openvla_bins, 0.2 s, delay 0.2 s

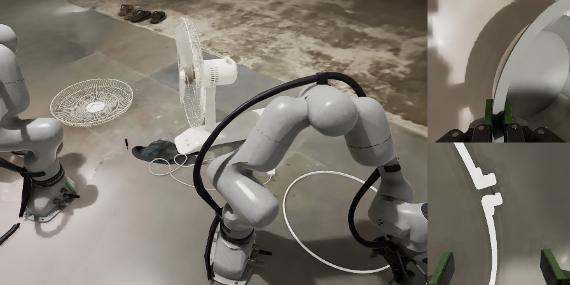R 586 442 984, -1 73 68, 30 65 -70, 90. L -981 10 1382, 46 56 68, 86 -47 -20, 13. Camera 1008, 0 -73 -68

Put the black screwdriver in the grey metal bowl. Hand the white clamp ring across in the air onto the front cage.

128 128 128 128 128 128 255 128 128 128 128 128 129 127
